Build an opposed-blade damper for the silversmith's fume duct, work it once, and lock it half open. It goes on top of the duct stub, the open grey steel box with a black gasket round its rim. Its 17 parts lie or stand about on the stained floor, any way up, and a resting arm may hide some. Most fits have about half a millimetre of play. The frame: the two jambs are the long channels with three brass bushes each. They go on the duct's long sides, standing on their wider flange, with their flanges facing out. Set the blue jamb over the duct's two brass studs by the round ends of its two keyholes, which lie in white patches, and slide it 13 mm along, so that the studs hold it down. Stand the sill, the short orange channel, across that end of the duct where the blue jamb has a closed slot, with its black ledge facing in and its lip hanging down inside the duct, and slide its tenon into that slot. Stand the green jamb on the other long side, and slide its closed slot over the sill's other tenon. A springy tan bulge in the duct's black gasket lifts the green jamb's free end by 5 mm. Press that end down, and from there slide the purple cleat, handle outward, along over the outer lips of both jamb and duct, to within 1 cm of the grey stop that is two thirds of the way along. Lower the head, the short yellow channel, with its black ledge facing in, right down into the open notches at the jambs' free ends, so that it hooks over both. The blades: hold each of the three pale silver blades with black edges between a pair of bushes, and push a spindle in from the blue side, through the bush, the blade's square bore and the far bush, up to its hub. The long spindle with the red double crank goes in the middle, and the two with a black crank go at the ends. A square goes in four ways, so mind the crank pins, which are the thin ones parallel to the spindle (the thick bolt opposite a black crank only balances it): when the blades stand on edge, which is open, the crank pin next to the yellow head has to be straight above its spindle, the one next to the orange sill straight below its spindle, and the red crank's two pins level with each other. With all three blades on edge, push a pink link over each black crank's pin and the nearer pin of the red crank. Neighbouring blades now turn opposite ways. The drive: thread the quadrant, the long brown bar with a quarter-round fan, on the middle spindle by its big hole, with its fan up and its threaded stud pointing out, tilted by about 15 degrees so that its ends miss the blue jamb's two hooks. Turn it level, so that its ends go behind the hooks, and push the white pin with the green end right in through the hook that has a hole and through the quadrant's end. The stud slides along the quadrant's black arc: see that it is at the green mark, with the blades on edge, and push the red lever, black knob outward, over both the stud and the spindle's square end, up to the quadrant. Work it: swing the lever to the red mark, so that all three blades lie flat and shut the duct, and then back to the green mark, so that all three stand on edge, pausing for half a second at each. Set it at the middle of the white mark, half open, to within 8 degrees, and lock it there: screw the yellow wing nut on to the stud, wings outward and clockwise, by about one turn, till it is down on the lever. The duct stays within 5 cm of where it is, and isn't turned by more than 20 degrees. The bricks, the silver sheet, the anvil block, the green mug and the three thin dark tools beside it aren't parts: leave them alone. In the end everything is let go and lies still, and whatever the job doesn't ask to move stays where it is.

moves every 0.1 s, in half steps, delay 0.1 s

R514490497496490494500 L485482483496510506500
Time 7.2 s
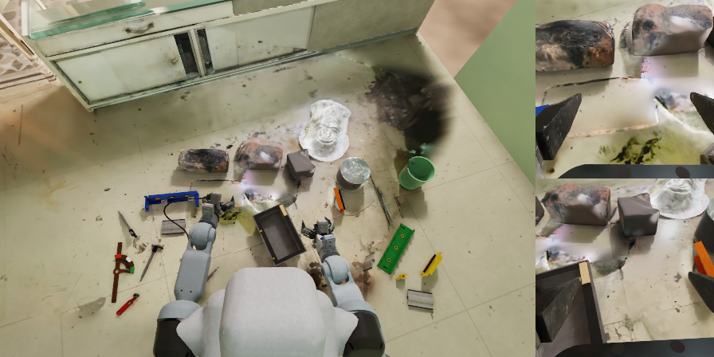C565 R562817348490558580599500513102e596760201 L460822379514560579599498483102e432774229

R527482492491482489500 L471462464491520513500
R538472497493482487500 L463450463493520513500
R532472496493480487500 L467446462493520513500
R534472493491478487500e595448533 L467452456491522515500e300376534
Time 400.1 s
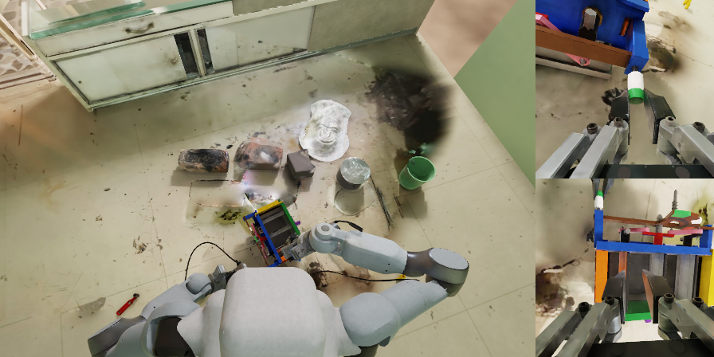C565 R530809313466593510450473583019e638718275 L506847292582553521543467416015e393750228

L529488518
L500500500500500500490
hold
L496498500
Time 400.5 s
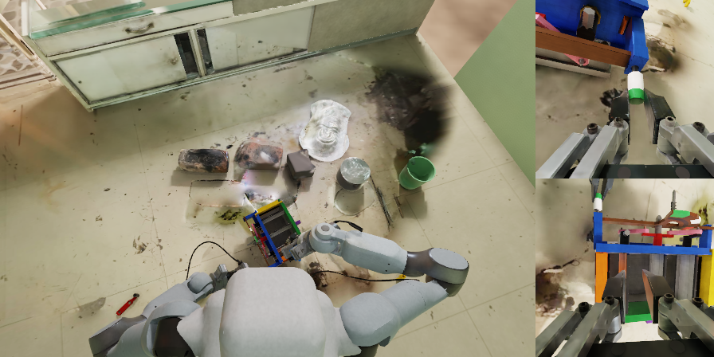C565 R530809313466593510450473583019e638718275 L507847292582553521542467416015e393750228

L496500500
L496500500
L498498500
L500496502
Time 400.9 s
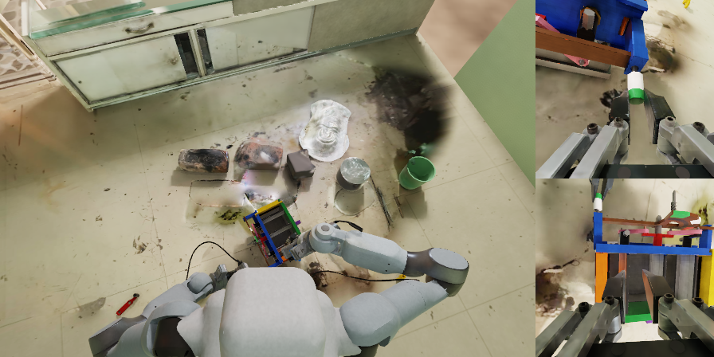C565 R530809313466593510450473583019e638718275 L507847292582553521542467416015e393750228

L502494504
L506494506
L508492505
L509490507
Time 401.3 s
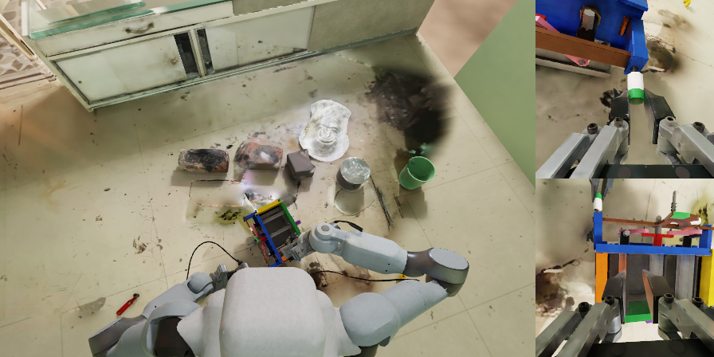C565 R530809313466593510450473583019e638718275 L508847292582553520543467416015e393750228

L509490507
L508490505
L508490505
L506490506
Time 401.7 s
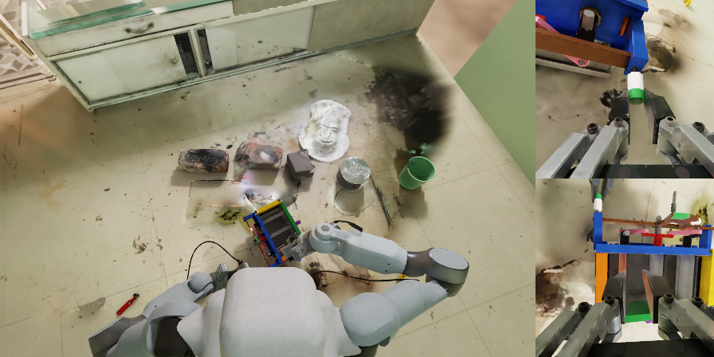C565 R530809313466593510450473583019e638718275 L508846292582553521543467416015e393750228

L506492506
L506492506
L506492506
L506492506
L504494504
L504494504
L504496504
L506496506
L508496505
L510496505
L510496505
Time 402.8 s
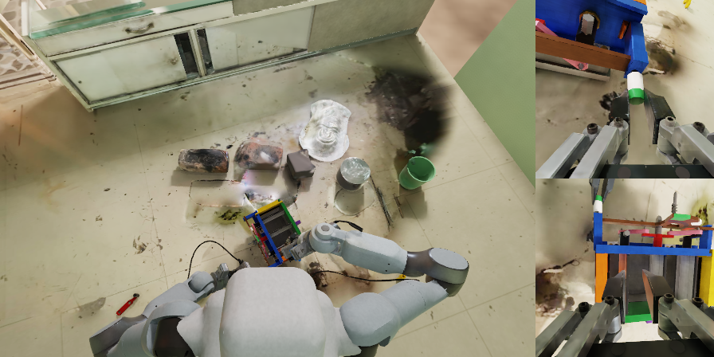C565 R530809313466593510450473583019e638718275 L509846292582553520543467416015e394750228

L513496507
L515496507
L515494507
L513492507
